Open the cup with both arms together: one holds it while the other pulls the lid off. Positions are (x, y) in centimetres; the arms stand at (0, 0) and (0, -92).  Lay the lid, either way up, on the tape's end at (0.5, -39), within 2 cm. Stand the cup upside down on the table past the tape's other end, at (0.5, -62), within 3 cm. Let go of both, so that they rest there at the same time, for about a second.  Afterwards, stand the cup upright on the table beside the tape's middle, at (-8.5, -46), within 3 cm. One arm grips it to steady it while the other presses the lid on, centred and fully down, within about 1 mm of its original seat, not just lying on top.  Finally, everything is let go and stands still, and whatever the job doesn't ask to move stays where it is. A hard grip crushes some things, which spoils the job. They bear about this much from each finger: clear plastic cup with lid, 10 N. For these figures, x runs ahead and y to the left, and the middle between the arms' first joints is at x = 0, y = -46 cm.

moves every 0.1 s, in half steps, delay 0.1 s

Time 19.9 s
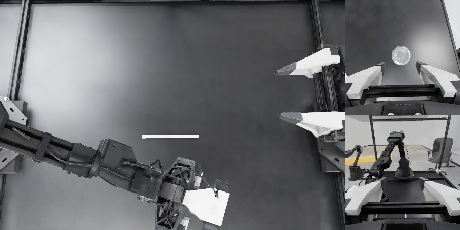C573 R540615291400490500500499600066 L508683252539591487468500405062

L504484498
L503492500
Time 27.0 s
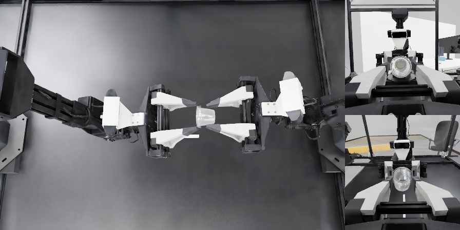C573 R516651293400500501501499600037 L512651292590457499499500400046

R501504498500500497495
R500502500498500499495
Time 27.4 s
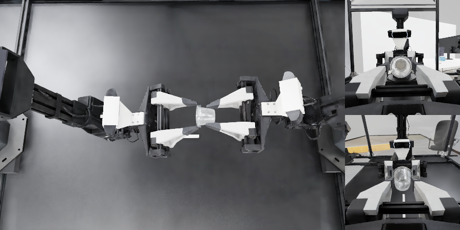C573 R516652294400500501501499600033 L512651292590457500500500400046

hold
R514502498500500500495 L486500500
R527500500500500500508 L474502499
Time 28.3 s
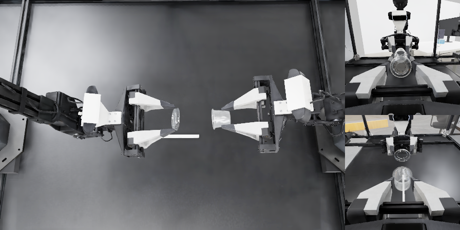C573 R525657293404529502501499600032 L500657293598483499499500400046

R522532500498500430500 L461544504501500572500
R519530501498500430500 L459546503500500573500
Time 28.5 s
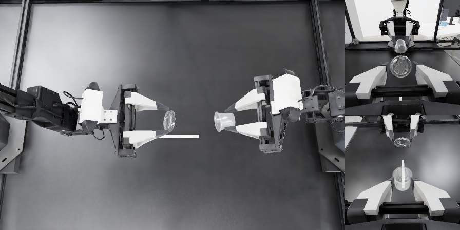C573 R527661294413550502501499600032 L497661293600505499499500400046

R520532499498500430500 L461548504502498574500
R519536497495500431500 L462550505502498574500
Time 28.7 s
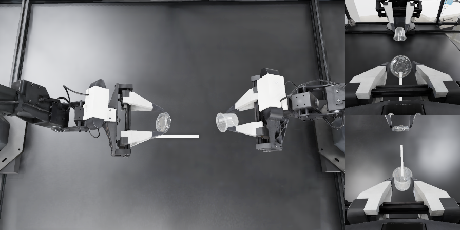C573 R529664294426568502501499600032 L493666293596528499500500400046

R518544498498500430500 L466552503501500572500
R517550500499500428500 L467554501500500570500
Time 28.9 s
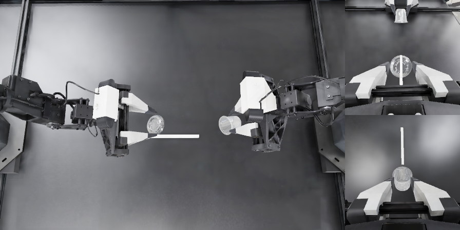C573 R532669294443582501501499600032 L489672293587550500500500400046

R517562500498500430500 L471566504501500569500
R516574499498500433500 L472576505502500567500
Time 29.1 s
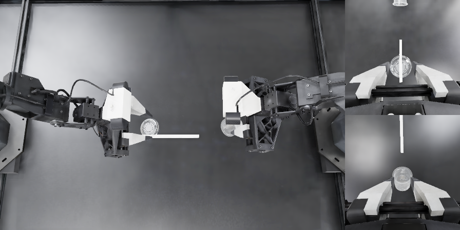C573 R534674294463593501501499600032 L485678293574568500500500400046

R513582499499500446500 L478590504501500557500
R507584500499500456500 L482594505500500546500
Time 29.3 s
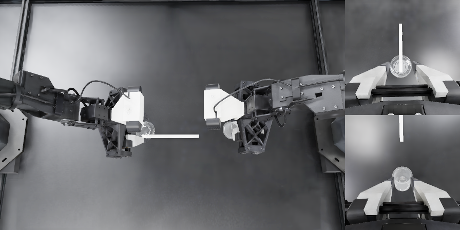C573 R535681294483599501501500600032 L482685293558581500500500400046

R503564500500500473500 L493572503500500527500
R498546499500500486500 L500550503501500516500
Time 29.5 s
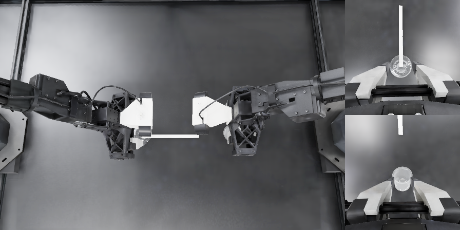C573 R536689294496600500501500600032 L480693293547588500500500400046

R494520498 L506526502500500507500
R492504497 L507510500
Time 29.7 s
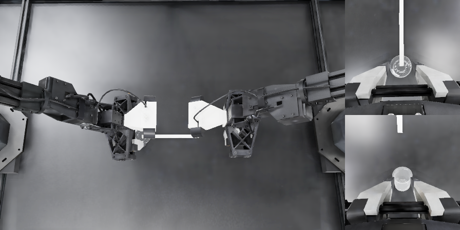C573 R537693294500600500502500600032 L479698294543590500500500400046

R492496497 L509500501
R494496498 L509498501
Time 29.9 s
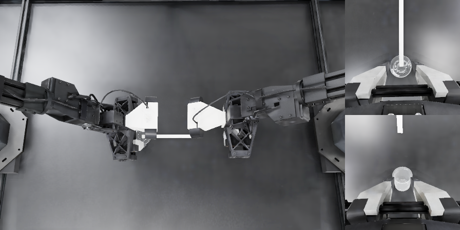C573 R537694294501600500502500600032 L479698294543591500500500400046

R494496498 L506500502
R494494498 L508498503
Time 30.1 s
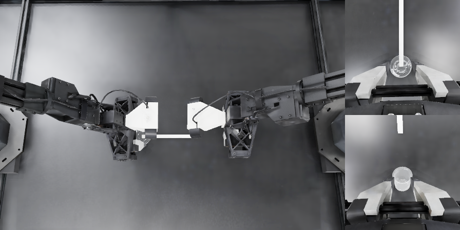C573 R536694294501600500502500600032 L479698293542591500500500400046

R494496498 L505498503
R498496499
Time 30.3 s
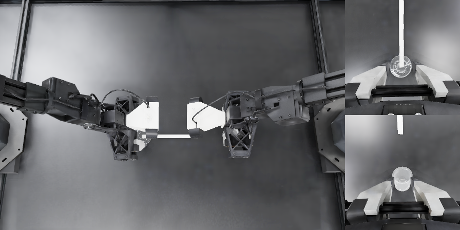C573 R536694294500600500501500600032 L480698294543590500500500400046

hold
hold
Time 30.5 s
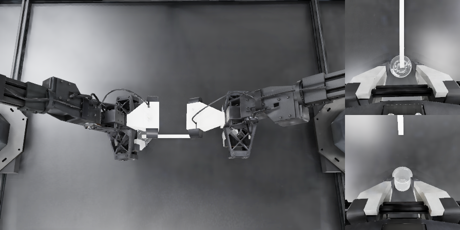C573 R536694294500600500501500600032 L480698294543590500500500400046

hold
R500498500500500500516 L503498500501500498514
R500498500500500500516 L500500500501500498511
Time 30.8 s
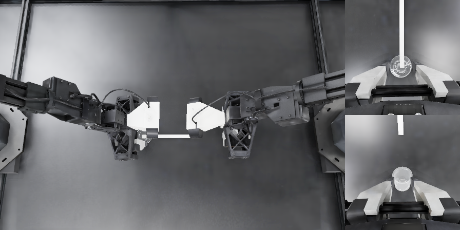C573 R536694294500600500501500600035 L480698294543590500500500400048

R500498500500500500510 L500500500500500500506
hold
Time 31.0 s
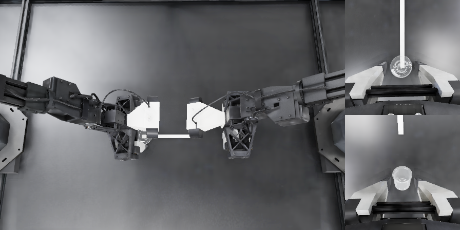C573 R536693294500600500501500600047 L480698294543590500500500400057

hold
hold
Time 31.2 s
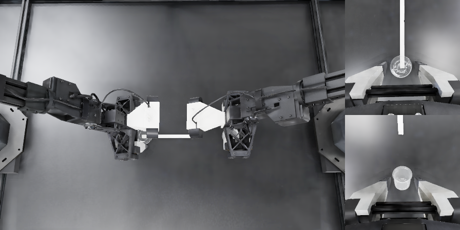C573 R536693294500600500501500600047 L480698294543590500500500400057

hold
L498486499
L494472498500500497500
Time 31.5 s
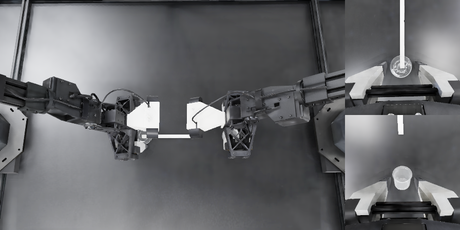C573 R536693294500600500501500600047 L480698294542591500500500400057

L497446498499500487500
L498424499500500476500
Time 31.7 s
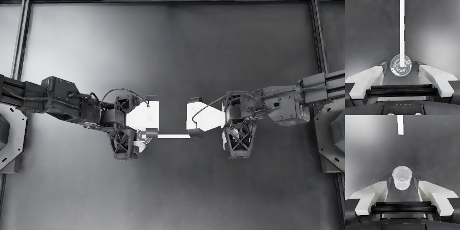C573 R536693294500600500501500600047 L480696294543590500500500400057

L506420499500500466500
L513424499500500458500
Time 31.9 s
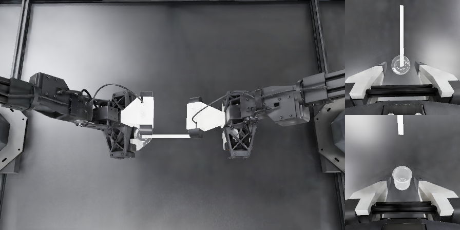C573 R536693294500600500501500600047 L480689294550586500500500400057

L516440499500500461500
L513454499500500468500
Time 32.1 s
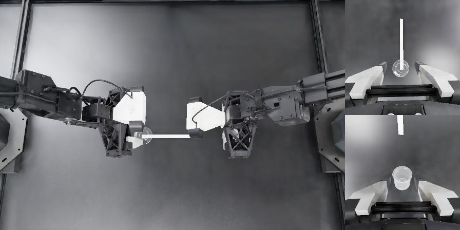C573 R536693294500600500501500600047 L482683294560580500500500400057

L506474499501500481500
L498488499501500491500
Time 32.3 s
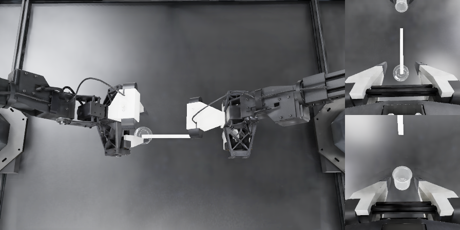C573 R536693294500600500501500600047 L483680294567574500500500400057

L496496499
L497496498
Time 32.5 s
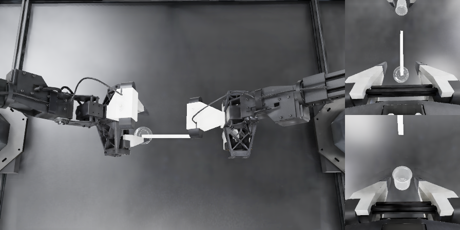C573 R536693294500600500501500600047 L484679294568573500500500400057

L496498499
L497496498
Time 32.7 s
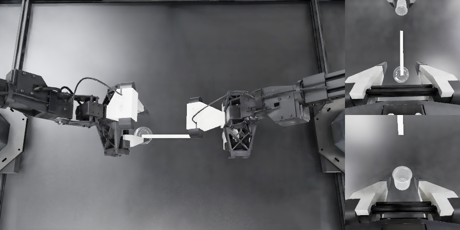C573 R536693294500600500501500600047 L483679294568573500500500400057

L497498498
hold
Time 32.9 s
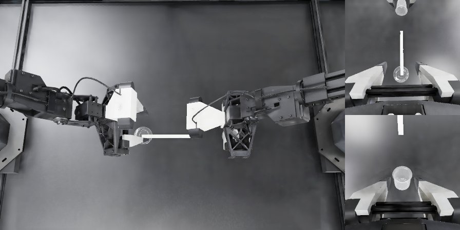C573 R536693294500600500501500600047 L483679294569573500500500400057

hold
hold
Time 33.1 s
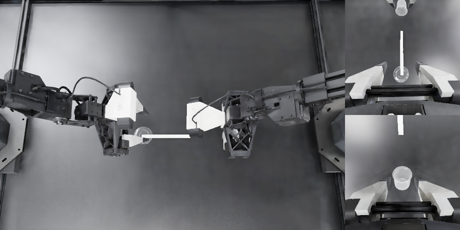C573 R536693294500600500501500600047 L483679294569572500500500400057

hold
R500500500500500500495
R500502500500500500495
